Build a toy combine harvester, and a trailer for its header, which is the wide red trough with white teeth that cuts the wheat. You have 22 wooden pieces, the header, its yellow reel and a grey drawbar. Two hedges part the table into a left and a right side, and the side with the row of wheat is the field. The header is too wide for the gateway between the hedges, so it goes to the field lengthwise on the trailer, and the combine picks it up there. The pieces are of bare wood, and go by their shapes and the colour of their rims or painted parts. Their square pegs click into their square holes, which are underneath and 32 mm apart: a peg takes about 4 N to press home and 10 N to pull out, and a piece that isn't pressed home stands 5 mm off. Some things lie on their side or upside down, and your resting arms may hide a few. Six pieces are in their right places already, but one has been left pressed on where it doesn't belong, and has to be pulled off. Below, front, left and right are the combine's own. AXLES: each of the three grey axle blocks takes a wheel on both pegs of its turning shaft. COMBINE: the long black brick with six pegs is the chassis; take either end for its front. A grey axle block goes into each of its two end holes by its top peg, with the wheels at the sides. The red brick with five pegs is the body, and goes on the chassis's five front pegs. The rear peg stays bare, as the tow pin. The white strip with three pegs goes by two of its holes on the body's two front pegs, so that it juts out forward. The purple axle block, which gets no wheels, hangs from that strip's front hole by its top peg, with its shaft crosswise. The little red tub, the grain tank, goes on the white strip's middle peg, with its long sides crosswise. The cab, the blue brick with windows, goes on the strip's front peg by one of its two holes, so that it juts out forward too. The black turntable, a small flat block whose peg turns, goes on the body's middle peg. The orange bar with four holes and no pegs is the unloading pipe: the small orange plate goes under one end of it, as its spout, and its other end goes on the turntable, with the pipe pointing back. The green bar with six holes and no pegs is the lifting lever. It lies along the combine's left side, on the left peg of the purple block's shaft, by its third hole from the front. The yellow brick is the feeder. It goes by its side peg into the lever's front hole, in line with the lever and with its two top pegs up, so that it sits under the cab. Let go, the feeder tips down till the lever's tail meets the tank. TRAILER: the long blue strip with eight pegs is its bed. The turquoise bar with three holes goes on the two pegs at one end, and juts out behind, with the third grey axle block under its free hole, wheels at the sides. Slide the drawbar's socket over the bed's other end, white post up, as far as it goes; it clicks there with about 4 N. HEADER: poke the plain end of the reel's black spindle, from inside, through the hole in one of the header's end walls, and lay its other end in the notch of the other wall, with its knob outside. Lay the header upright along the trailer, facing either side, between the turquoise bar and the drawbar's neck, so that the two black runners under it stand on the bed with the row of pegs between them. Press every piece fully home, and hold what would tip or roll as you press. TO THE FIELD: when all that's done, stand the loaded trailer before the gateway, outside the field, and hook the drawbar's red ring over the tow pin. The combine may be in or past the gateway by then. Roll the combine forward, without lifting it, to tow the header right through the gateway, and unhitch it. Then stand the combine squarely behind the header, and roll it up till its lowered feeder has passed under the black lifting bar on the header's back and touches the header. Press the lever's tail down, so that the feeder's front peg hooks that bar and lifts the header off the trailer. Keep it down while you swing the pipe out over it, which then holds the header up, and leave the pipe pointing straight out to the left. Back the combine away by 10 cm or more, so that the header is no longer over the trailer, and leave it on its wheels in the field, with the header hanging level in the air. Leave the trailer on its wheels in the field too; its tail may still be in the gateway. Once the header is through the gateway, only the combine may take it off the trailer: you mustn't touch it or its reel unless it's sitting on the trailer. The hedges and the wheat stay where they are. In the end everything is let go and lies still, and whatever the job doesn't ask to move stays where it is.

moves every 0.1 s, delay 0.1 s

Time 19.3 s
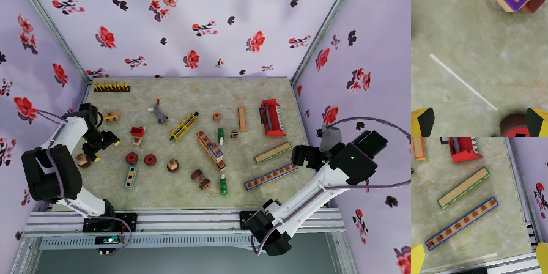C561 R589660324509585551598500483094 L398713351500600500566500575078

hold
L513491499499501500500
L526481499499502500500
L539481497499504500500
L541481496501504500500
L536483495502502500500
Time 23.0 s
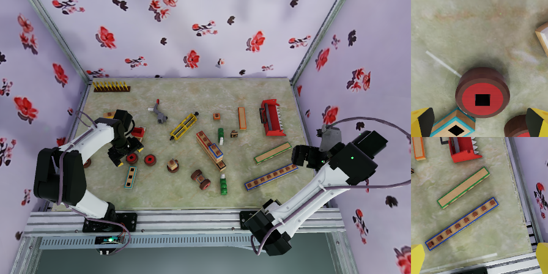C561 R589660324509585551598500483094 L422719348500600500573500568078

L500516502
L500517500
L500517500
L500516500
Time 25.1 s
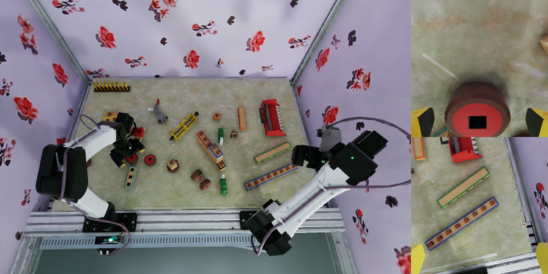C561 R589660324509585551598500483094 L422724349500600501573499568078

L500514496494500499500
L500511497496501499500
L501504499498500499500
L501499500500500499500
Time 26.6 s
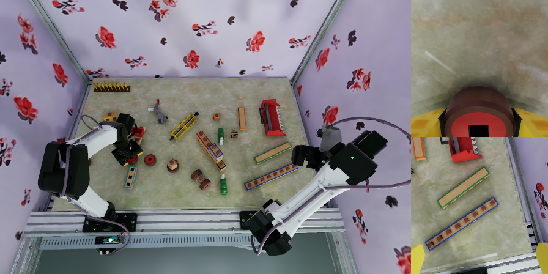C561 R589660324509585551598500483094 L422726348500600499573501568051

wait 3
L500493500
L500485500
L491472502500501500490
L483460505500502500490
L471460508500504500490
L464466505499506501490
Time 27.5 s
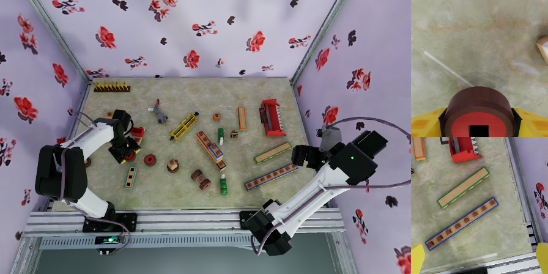C561 R589660324509585551598500483094 L419719350501600501573499569051

L461475500497507501490
L460479497496509501490
L459480497497510501490
L459481497498510500490
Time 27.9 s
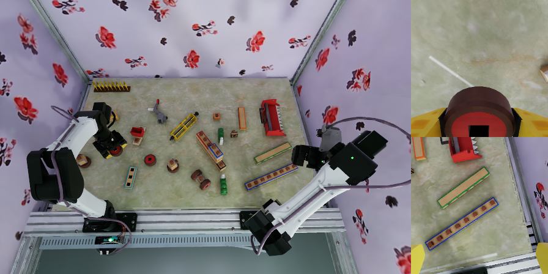C561 R589660324509585551598500483094 L406711352501600501574499568051

L458483495498510500490
L458485494498510500490
L459487493498511501490
L459490490498511500490
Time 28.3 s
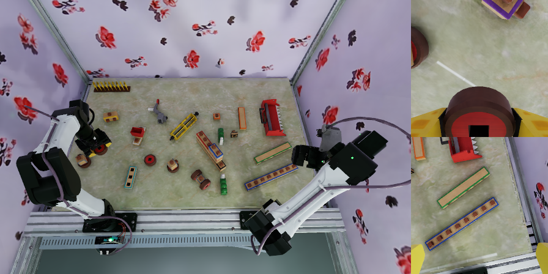C561 R589660324509585551598500483094 L390706350500600502577499564051

L462493489497511500490
L466495489497510500490
L472496492497509500490
L482499495497508500490
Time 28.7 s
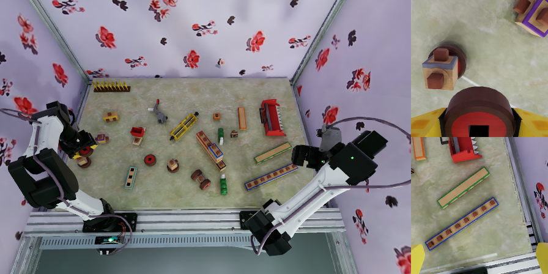C561 R589660324509585551598500483094 L380704347500600502580499560051

L485503496497506499490
L487506496497505499490
L485507496497504499490
L486507496497504500490
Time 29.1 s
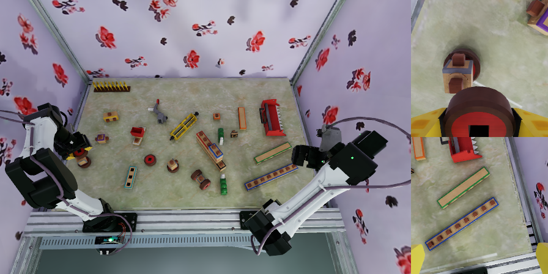C561 R589660324509585551598500483094 L376704345500600502583499556051

L488508498497504500490
L489508499497503500490
L488509498498503500490
L487509498
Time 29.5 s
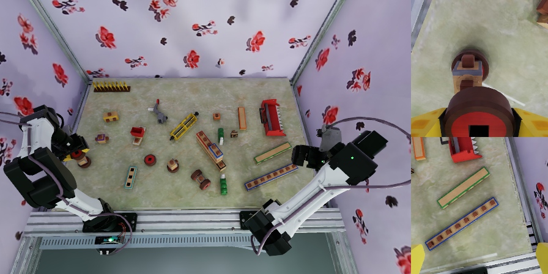C561 R589660324509585551598500483094 L373704344500600501584499554051

L489508500
L492508501
L494508501
L495508501
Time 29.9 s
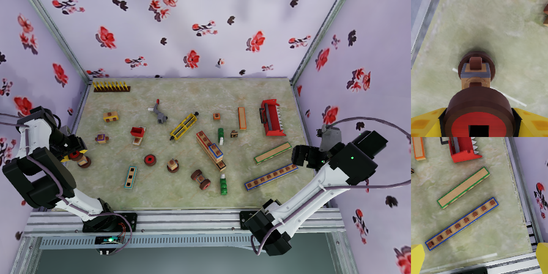C561 R589660324509585551598500483094 L371705343500600502584499554051

L495508501
L495508501
L495508501
L495508501
L495506501
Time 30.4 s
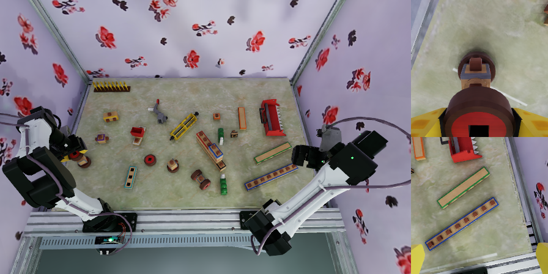C561 R589660324509585551598500483094 L371706343501600500585499553051

L496503501
L498500501
L498499501
hold
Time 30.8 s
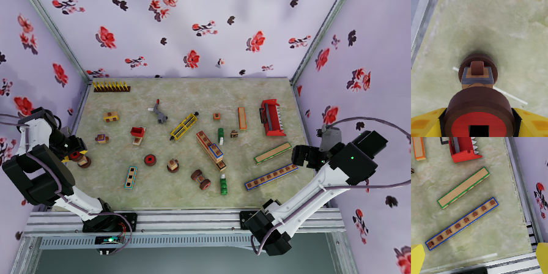C561 R589660324509585551598500483094 L371707343501600500585499553051

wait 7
L498500501498500499490
L498502502496499498490
L498502501495499498490
L500502498493499497490
L503500495494499497490
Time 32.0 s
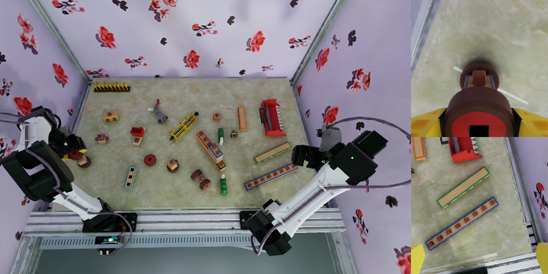C561 R589660324509585551598500483094 L369708345501600498585500553051

L504498495496499498490
L505497494497499498490
L505497494497499498490
L505497494497499498490
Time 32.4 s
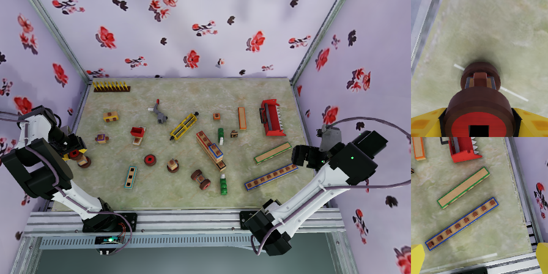C561 R589660324509585551598500483094 L369709345502600496585500553051

L504497495497499498490
L504497495497499499490
L504497495498499499490
L504498495498499499490
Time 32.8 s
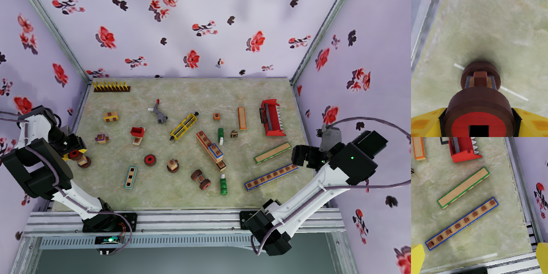C561 R589660324509585551598500483094 L369709345502600496585500553051

L504498495498499498490
L505498495498499498490
L505498495498499498490
L505498495498499498490
L505498495498499498490
L506496493497498498490
L508495491496498497490
L507495492496498498490
L506495495497498498490
L504496497
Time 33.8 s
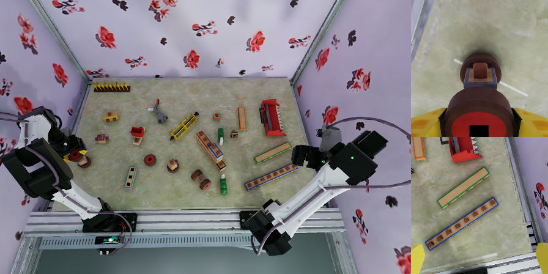C561 R589660324509585551598500483094 L370708343504600492585500553051

L501498501500498500490
L499500503501499501490
L498500504
L499500504
L499500504
L499500504
L499500504
L499500504
L498500504
L499500503
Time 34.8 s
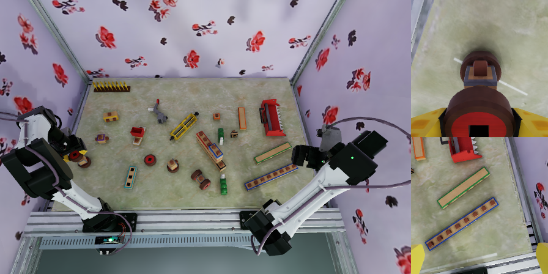C561 R589660324509585551598500483094 L370708343505600492584500554051

L499500503
L499500502
L499500502
L499500502
L499500502
L499500502
L500500502
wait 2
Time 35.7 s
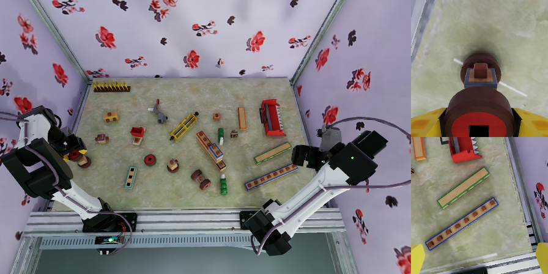C561 R589660324509585551598500483094 L370708344504600493584500554051

hold
hold
L501500501501501500490
hold
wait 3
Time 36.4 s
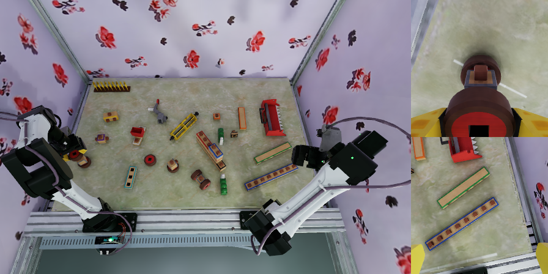C561 R589660324509585551598500483094 L370708344504600493584500554051

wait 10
L502500499
L503500500
L502500500
L502499500
L502500500
L502499501
L502500500
L502499501
L502499501
L502499501
L502499500
L502499500
hold
hold
L501501500
L501503500
L501504501
L500504501
L500504502
L500505501
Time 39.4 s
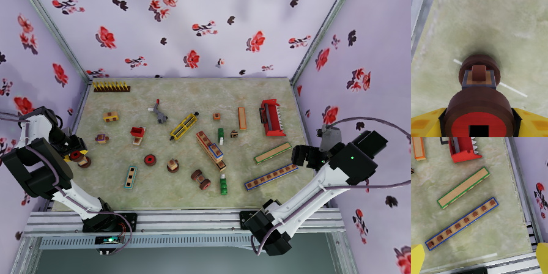C561 R589660324509585551598500483094 L370709344504600493584500554051

L501505500500500500490
L502505498
L502505497498500499490
L503505496
L503505496
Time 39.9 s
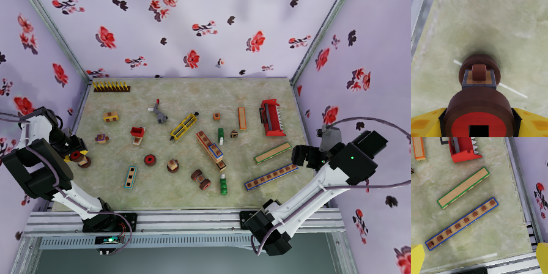C561 R589660324509585551598500483094 L370709343504600493584500554051

L503504496
L502503497
L502501497
L502501497
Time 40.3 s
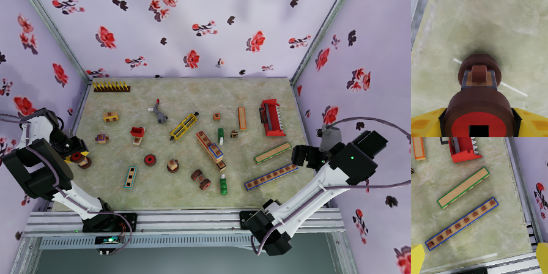C561 R589660324509585551598500483094 L371710343504600492584500554051

L503501497
L502501497501500501490
L502502498503500502490
L501502499504500503490
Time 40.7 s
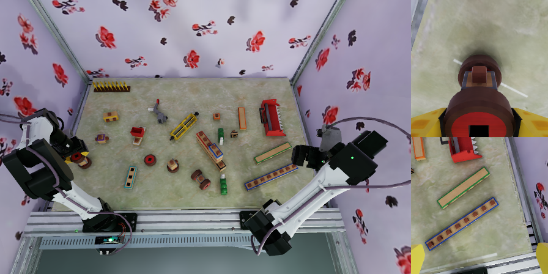C561 R589660324509585551598500483094 L371710342504600494584500554051

L501503500504500503490
L500504501504500503490
L500504502504500503490
L500503502
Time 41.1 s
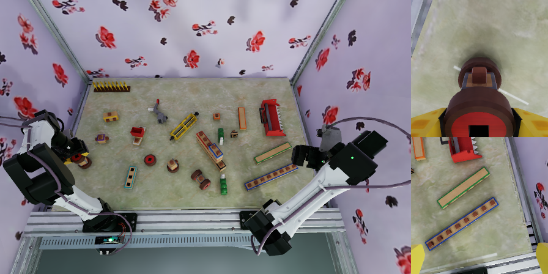C561 R589660324509585551598500483094 L371711342500600500584501554051

L500503502
L500503502
L500503501
L500503501
L500503501
L500503501
L500503501
L501503501
L501503500
L501502500
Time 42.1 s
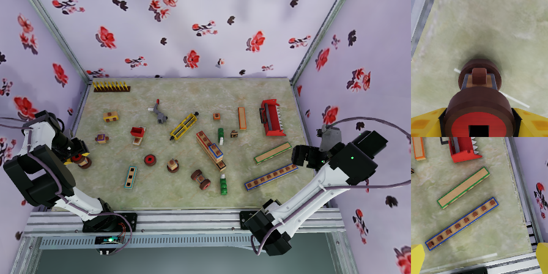C561 R589660324509585551598500483094 L371711342499600500585501553051

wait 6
L502506498498500498490
L503511495497500498490
L505514493496500497490
L506516492494500496490
L507517489493500495490
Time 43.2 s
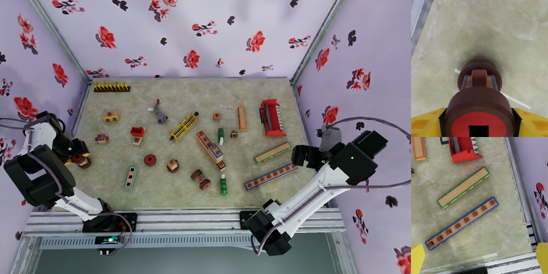C561 R589660324509585551598500483094 L371712342498600500585501553051

L509519488492500494490
L509519488492500494490
L509519488492500494490
L509519488492500494490
L509519488492500494490
L506514492495500496490
L503508495497500498490
L501504498498500499490
L499500501500500500490
L499497501
L499493501
L499493501
L499493501
L499493501
L499493501
L499494501
L499494501
L499496501
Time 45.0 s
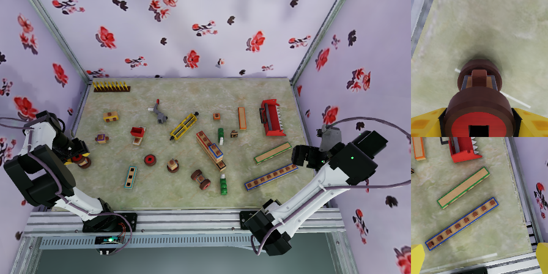C561 R589660324509585551598500483094 L371711342498600500585502553051

L499496501
L499496501
L498496501
L498496502
L498496502
L498497502
L498497501
L499497501
L498497502
L499497502
L499497501501506500490
L499497501500512500490
L499497500500519500490
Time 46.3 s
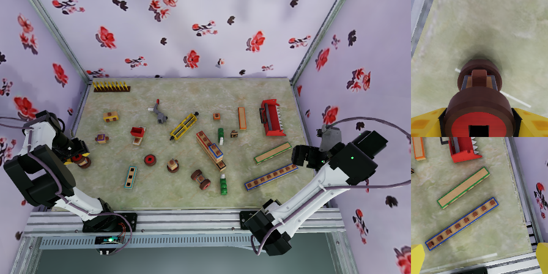C561 R589660324509585551598500483094 L371711342498600500586502552051

L500498500500524500490
L499498501500527500490
L499498501500529500490
L499498501500530500490
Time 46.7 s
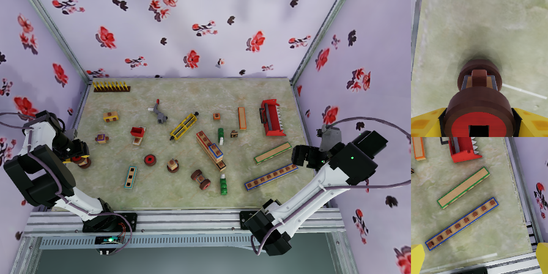C561 R589660324509585551598500483094 L371711342498600500594502533051

L499498501501530500490
L499498501501531500490
L499498501501531500490
L499498501501531500490
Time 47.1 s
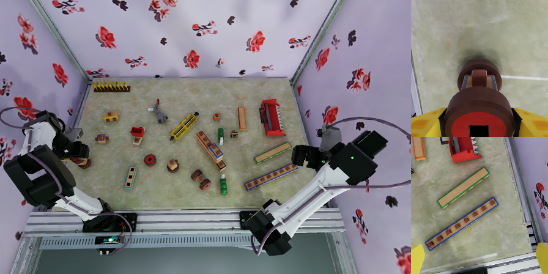C561 R589660324509585551598500483094 L371711342498600500600502506051

L500498501501530499490
L500499501501530499490
L500499501501530499490
L500499501501530499490
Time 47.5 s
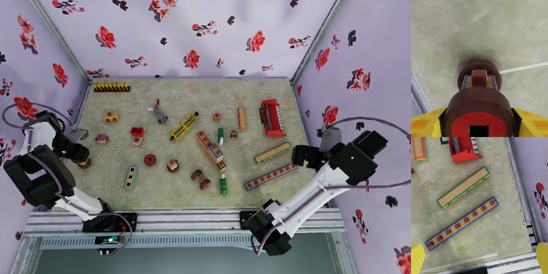C561 R589660324509585551598500483094 L371711342498600500597502478051

L500499501501530499490
L500499501501530499490
L500499501501530499490
L500499501501531499490
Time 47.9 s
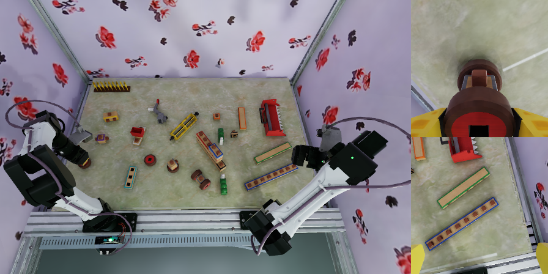C561 R589660324509585551598500483094 L371711342498600500586501449051

L500499501501531499490
L500499501501530498490
L500499501501530498490
L500500501501526498490
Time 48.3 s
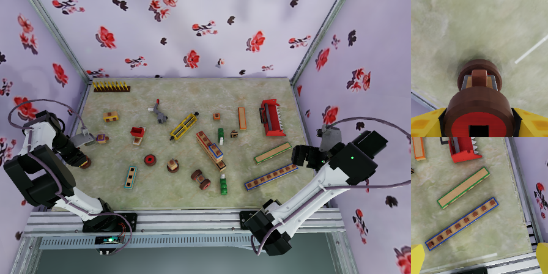C561 R589660324509585551598500483094 L370711342499600500570501429051

L501502502501522498490
L501504502501515498490
L501506502501509498490
L500506501501505498490
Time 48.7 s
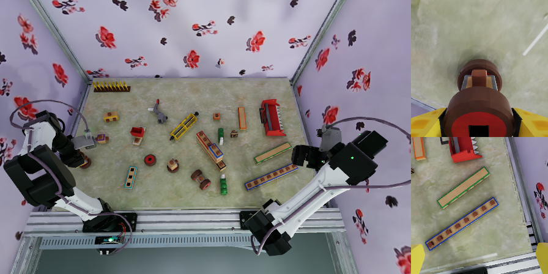C561 R589660324509585551598500483094 L370711342499600500555501416051

L500506501501503498490
L501506501501502498490
L501506501
L501506501
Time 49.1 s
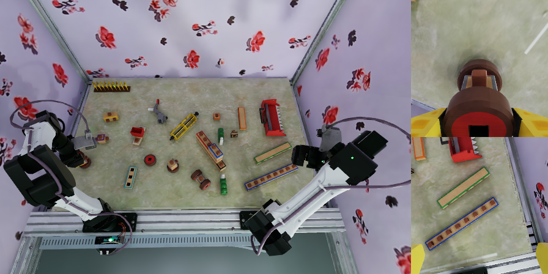C561 R589660324509585551598500483094 L370711342498600501553501415051

L501506501
L501506501
L501506501
L501506500
L502506499
L501505498
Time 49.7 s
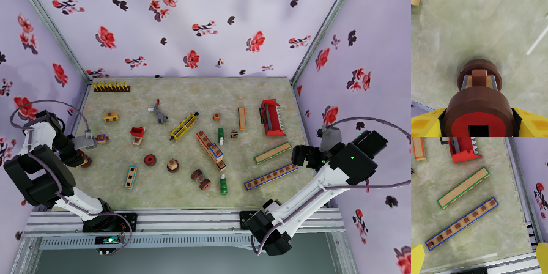C561 R589660324509585551598500483094 L370711343499600502552502415051

L501503498
L500503498
L500503498
L500503498
L500503498
L500503498
L500502498
L500502498
L500502498
L500502498
L500501499
L500500500500500500490
L500500500500500500518
L500500500500500500518
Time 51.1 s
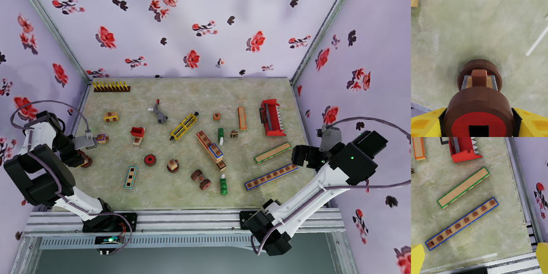C561 R589660324509585551598500483094 L370712343500600502552502414051

L500500500500500500516
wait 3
L500492500
L500484500
L501475499498500501500
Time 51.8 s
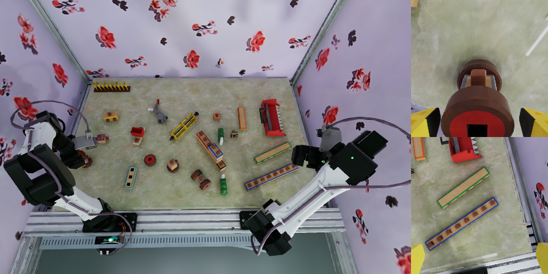C561 R589660324509585551598500483094 L370712343500600502552502414067

L502466499496499502500
L506469498490498506510
L511476495483496510510
L514484492478495514506
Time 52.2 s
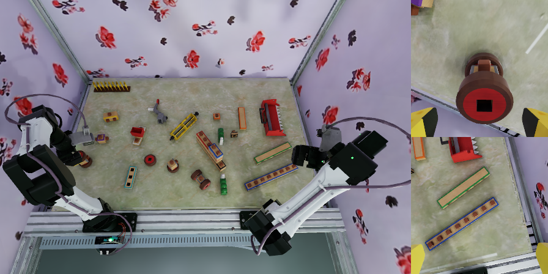C561 R589660324509585551598500483094 L370705344498600500552501414074

L511488491476494518500
L505487490478494522500
L502484492480494525500
L500482495483496528500
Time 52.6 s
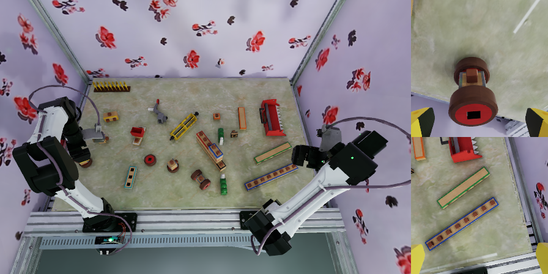C561 R589660324509585551598500483094 L376704345485597480553491415078

L499481498485497529500
L497482499487499531500
L496482501490500530500
L494483499493500525500
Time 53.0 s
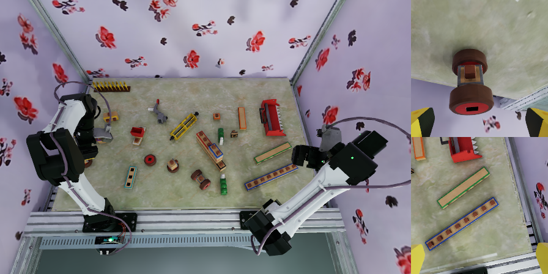C561 R589660324509585551598500483094 L379704347462586466554492417078

L492485498495501520500
L490488497496501517500
L491492497495502516500
L493496496494503515500
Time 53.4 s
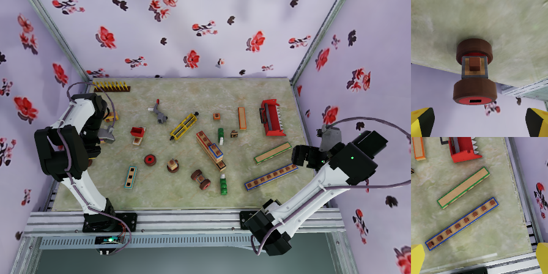C561 R589660324509585551598500483094 L378703347451580465555497417078

L494497496494503513500
L495495495495502511500
L495493497497502509500
L496493497497502508500
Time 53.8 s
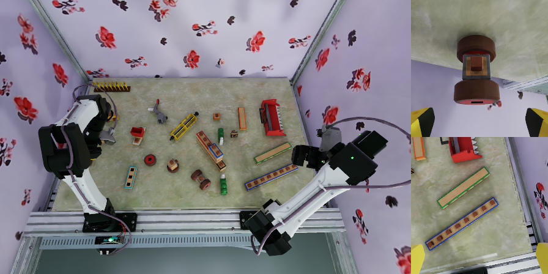C561 R589660324509585551598500483094 L378704347446576463555498416078

L497493497497502507500
L497493497497502507500
L498493497497502506500
L498493497497502506500
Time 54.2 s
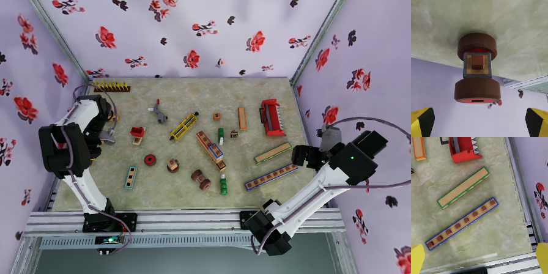C561 R589660324509585551598500483094 L377704347446575463555498416078

L498493497497502506500
L498493497497502506500
L498493497497502506500
L498493497497502506500
L498494497497502505500
L498496496497501503500
L499497495497500502500
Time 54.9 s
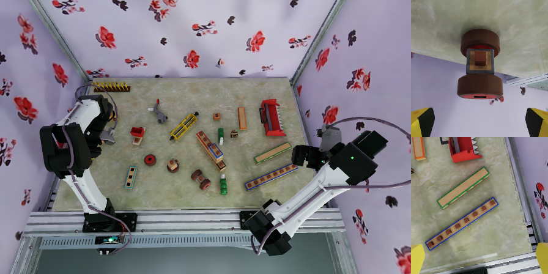C561 R589660324509585551598500483094 L377703347442573464553500415078

L499498496
L500498496
L500498496
L500498497
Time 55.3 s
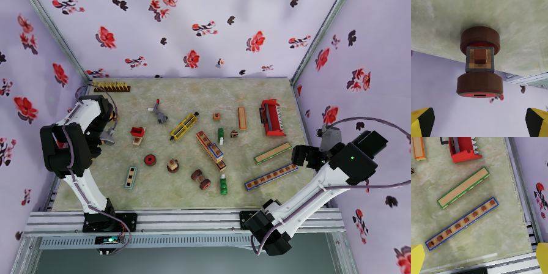C561 R589660324509585551598500483094 L377703347441572463553500415078

L500498497
L500498497
L500498497
L500498497
L500498497
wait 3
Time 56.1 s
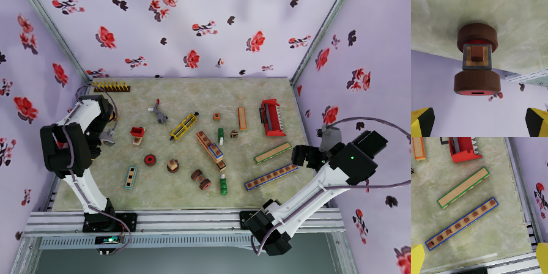C561 R589660324509585551598500483094 L377702346441571462553499415078

hold
L496507499
L492513498
L489518497
L487518501503499500500
